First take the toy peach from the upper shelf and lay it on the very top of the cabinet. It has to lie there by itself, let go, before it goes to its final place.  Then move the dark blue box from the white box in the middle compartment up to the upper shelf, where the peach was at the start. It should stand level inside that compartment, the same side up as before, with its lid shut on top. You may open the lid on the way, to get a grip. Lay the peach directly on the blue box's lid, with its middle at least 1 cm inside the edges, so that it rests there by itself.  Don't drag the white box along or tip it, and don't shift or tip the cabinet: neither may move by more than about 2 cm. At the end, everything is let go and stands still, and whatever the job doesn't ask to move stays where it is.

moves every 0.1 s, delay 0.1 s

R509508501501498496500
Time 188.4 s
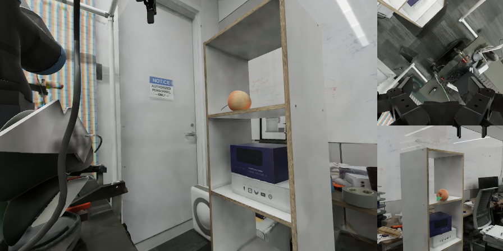C499 R468411370498600499489499401085

R517515502503496493500
R532529503505493486500
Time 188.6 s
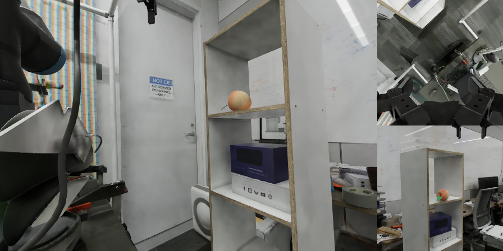C499 R470412370501600499491500400085

R540537504507491482500
R547544505508489478500
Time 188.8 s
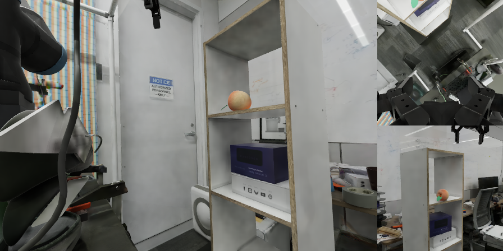C499 R476417371510599503496504400085

R548544505509488478500
R548545505508488478500
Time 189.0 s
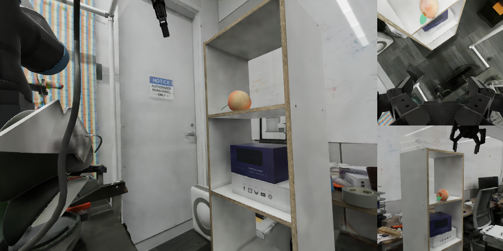C499 R485425372524597510504509400085

R548545505508488478500
R547545505508488478500
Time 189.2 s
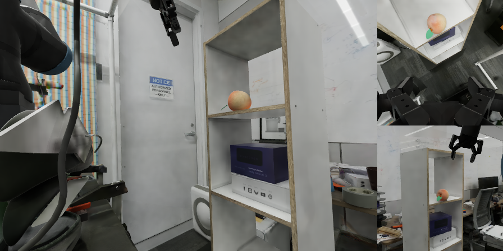C499 R494433373537592517513513402085

R547545505509487478500
R546545505509488478500
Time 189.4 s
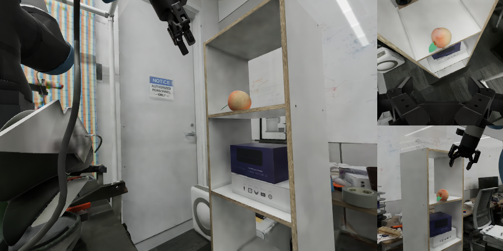C499 R503441374548584525523515404085

R547546505509488478500
R544544505508489479500
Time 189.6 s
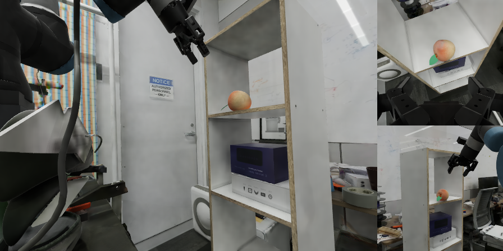C499 R513449375557575534533517407085

R542542505507489480500
R530531504505492486500
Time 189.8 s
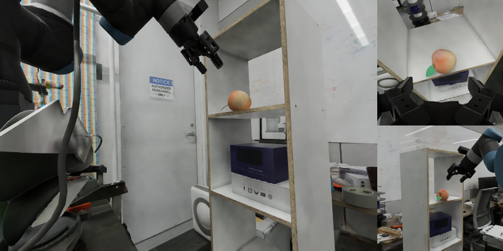C499 R521456376564564542542516411085

R522523502504494490500
R509510500502498496500
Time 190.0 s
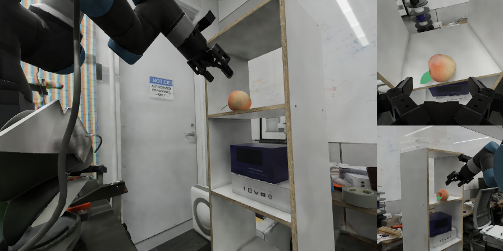C499 R527462377567557547548515413085

R504505500
hold
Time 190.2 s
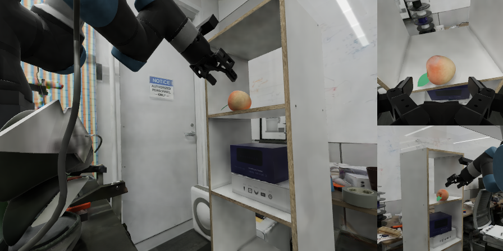C499 R529464377568555549549515414085

hold
hold
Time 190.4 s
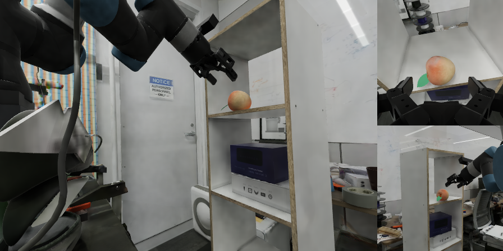C499 R529464377568555548549515414085

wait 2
R505509505
R512516509
R522524516
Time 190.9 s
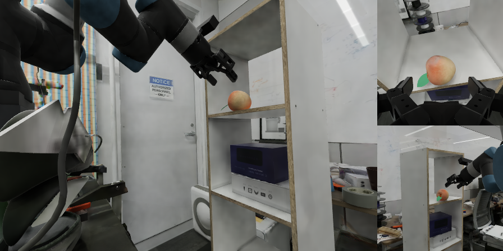C499 R530465377568555548549515414085

R527526519
R528525521
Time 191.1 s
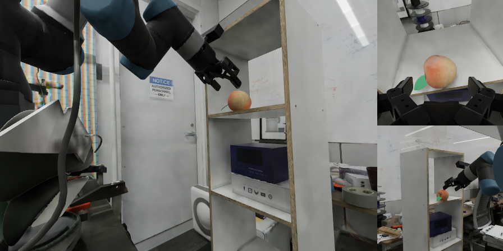C499 R534470380568555548549515414085

R525522519
R519516515
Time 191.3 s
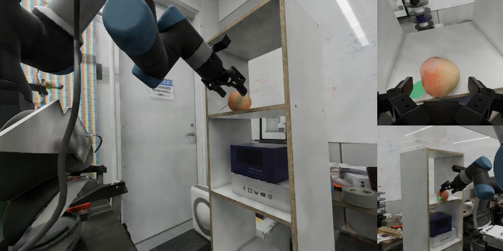C499 R539474384568555548549515414085

R515513511
R508507506
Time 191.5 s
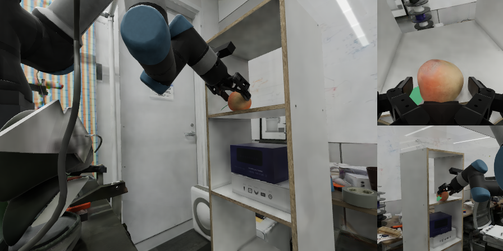C499 R543477387568555548549515414085

R503503503
hold
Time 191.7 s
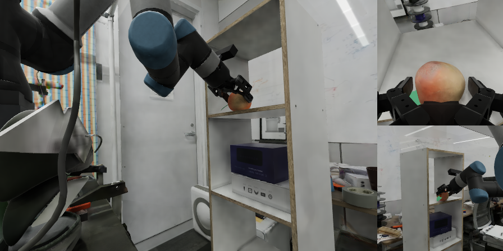C499 R544478388568555548549515414085

hold
hold
R501501500500500499460
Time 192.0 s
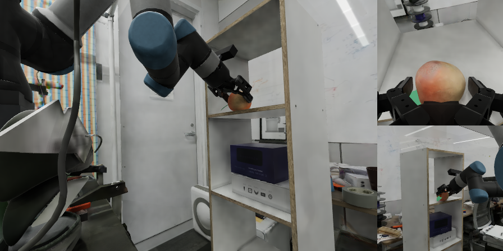C499 R544478388568555548549515414085

R501501501500500499460
R501501501500500500460
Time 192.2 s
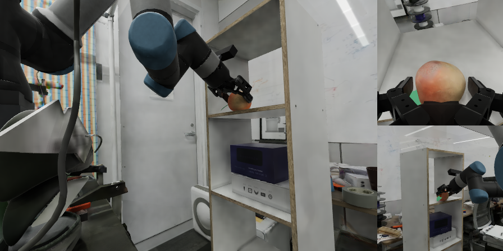C499 R544478388568554548549515414077

R500500500500500500460
R500500500500500500460
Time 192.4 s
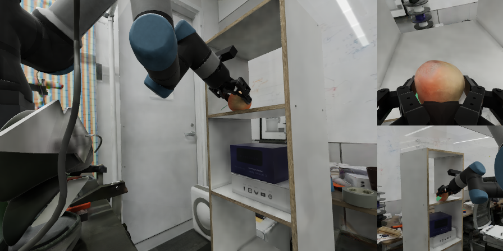C499 R544479388568554548549515414067

R500500500500500500460
R499489498500500500460
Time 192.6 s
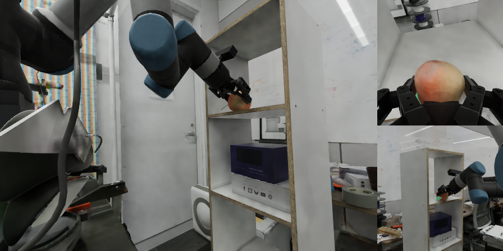C499 R544479388568554548549515414067

R497477497
R496471496
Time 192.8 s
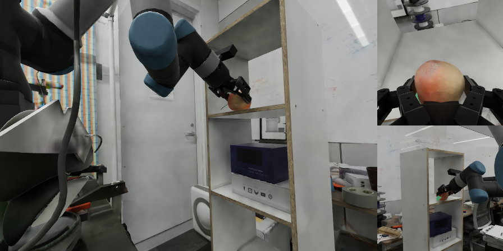C499 R544475388568554549549515414067

R496474497
R497485497
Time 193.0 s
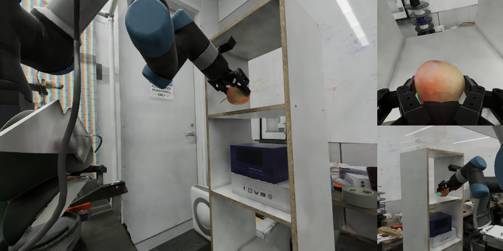C499 R543471387569554549549514414067

R499493498
hold
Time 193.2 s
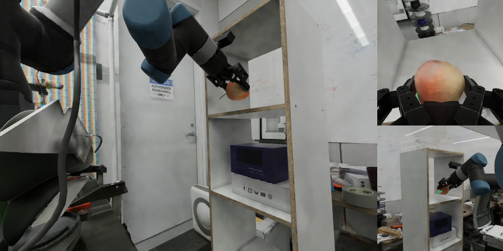C499 R543469387569554549549514414067

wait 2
R493492494
R485484489
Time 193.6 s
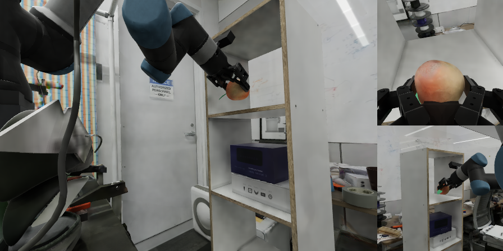C499 R542468387568554549549515414067

R475468482
R470457478
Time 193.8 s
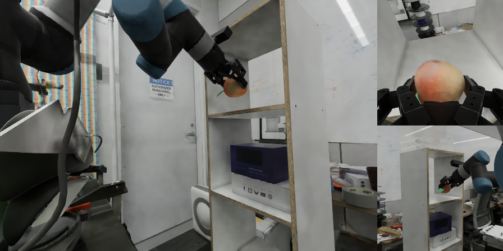C499 R539465384568554549549515414067

R470444478
R474438481
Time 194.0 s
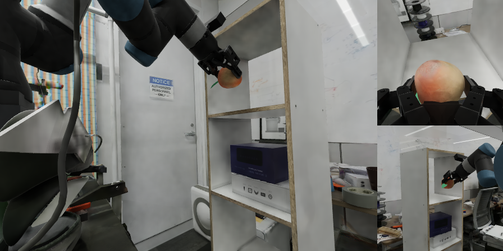C499 R533457380568555549549515414067

R482433487
R488431491
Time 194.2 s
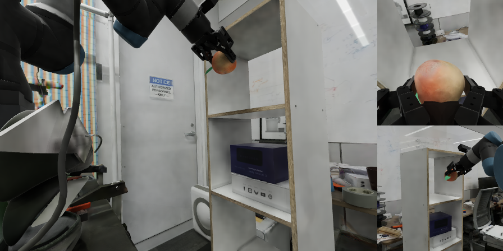C499 R529445377568555549549515414067

R494429496
R498428498
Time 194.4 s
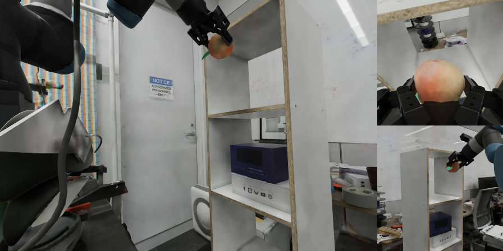C499 R527432376568555549549515414067

R501428500
R502429501
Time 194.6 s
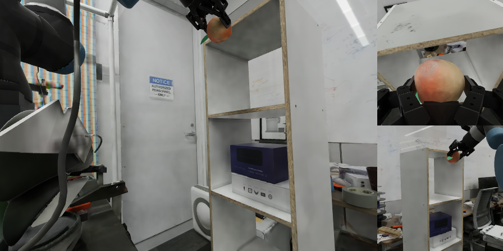C499 R527419375568555549549515414067

R517439512
R531450523
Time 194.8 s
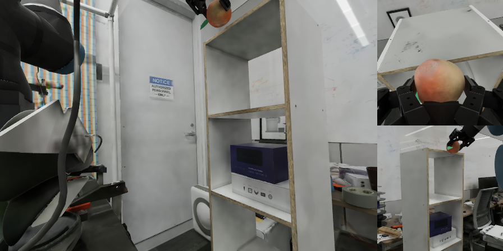C499 R527406376568554548549515414067

R548474535
R553491539
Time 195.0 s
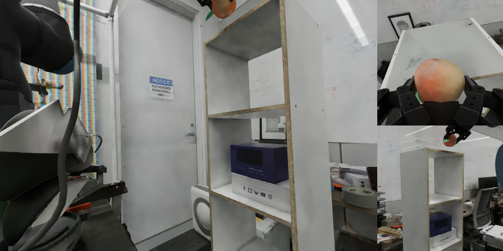C499 R534398380569554548549514414067

R549509536
R541514530
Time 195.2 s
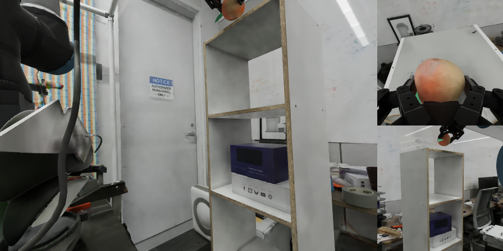C499 R544397387568554548549515414067

R524518518
R513518511
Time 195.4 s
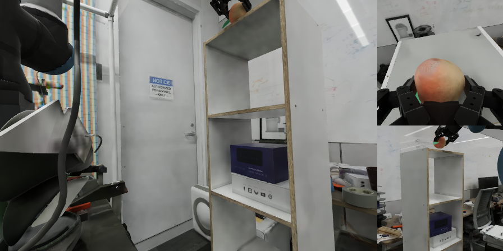C499 R551400392568555548549515414067

R503511503
R502504502
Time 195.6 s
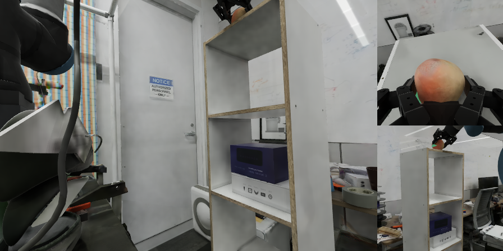C499 R552403394568555549549515414067

hold
hold
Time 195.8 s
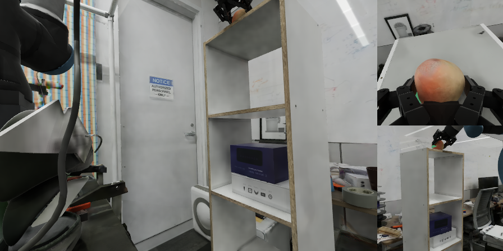C499 R553404394568554549549515414067

R500501501500500500518
R500500500500500500518
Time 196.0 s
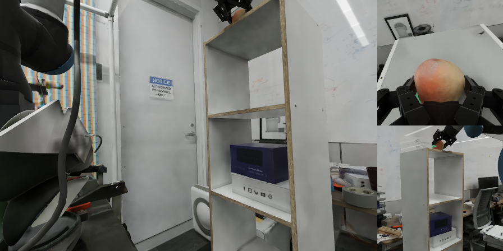C499 R553404394568554549549515414067

R500500500500500500518
R500500500500500500514
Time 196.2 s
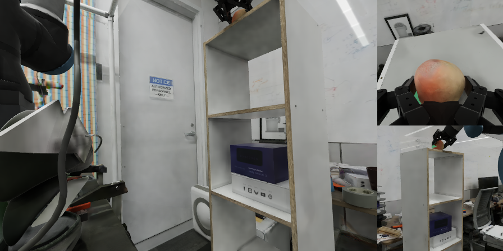C499 R553404394568554549549515414077

hold
hold
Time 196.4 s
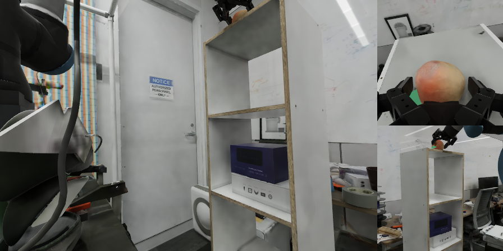C499 R553404394568554549549515414085

hold
R490495493
R480489486
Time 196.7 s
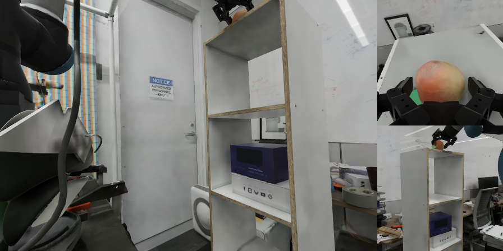C499 R552403394568554549549515414085

R463485473
R452485465
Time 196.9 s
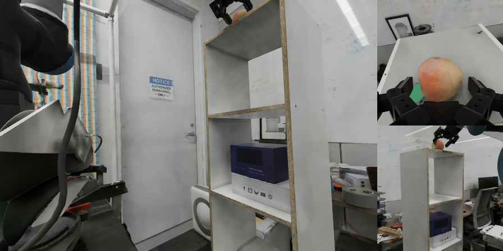C499 R548401391568554549549515414085

R447503458
R450521456499500500500
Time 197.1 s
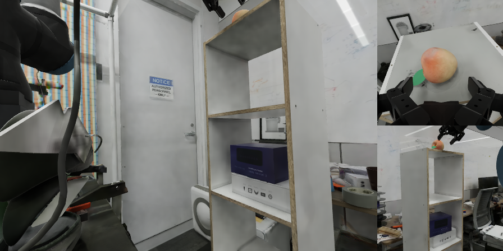C499 R539399384568554549549515414085

R471549465497501500488
R489563474496501500488
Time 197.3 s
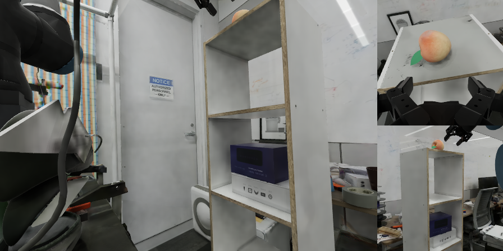C499 R530404376569555548549514414085

R505574484496502500481
R507575485497502500492
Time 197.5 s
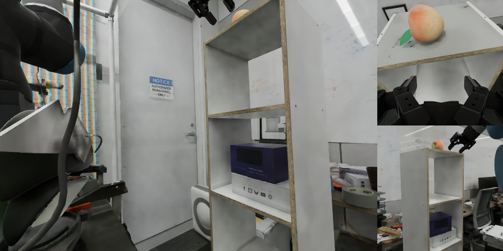C499 R529417372569556546549511413073

R509575487497502500485
R509576487497501501492
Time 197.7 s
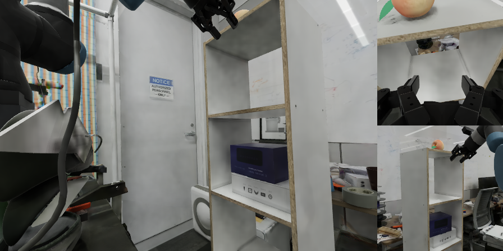C499 R531430370570557544547510413066

R510576487496502500485
R510576486496502500492
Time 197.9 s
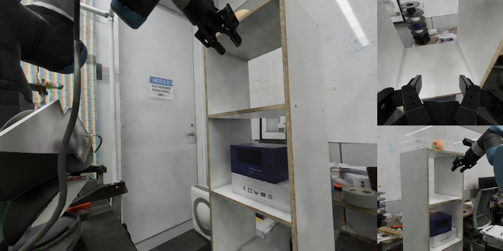C499 R533444368570558542547508412058

R509576486496502500485
R509575487497501501491
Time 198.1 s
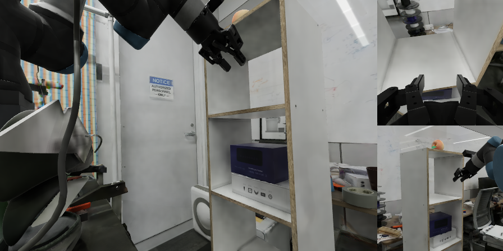C499 R534458365570559540546506411051

R509576487497502500485
R510575487497502500492
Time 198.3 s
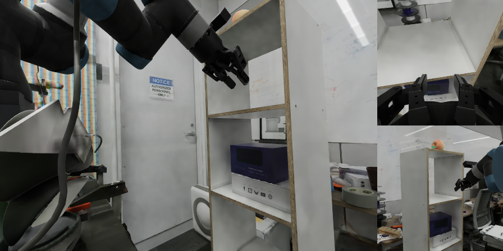C499 R536472363570560538545504411042

R513576490497502500488
R516575495497501500494
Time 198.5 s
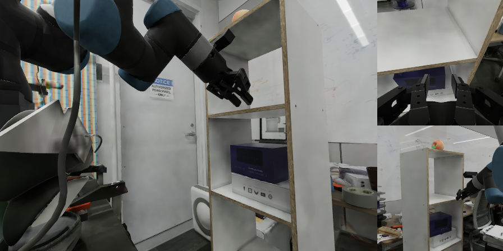C499 R538486361571561536544502410035

R520570503498501500493
R522565509
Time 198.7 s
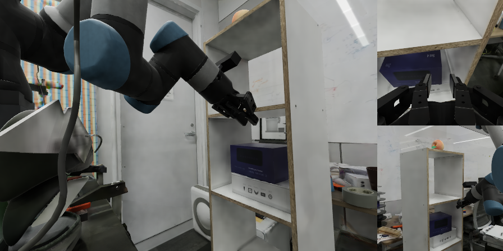C499 R541500361571561535543501410030

R519548511
R514535510
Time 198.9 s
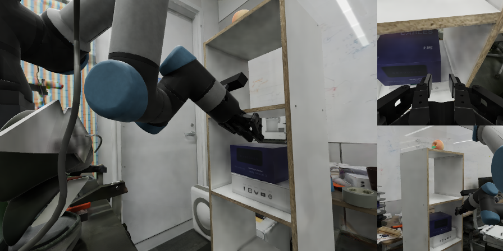C499 R545511362571561534543501410028

R507515505
R503506502
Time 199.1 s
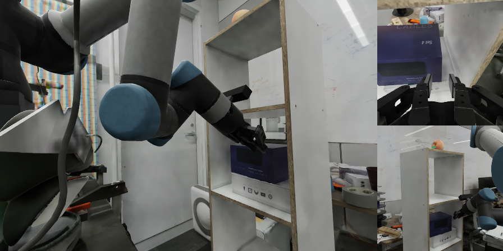C499 R547517364571561534543501410028

hold
hold
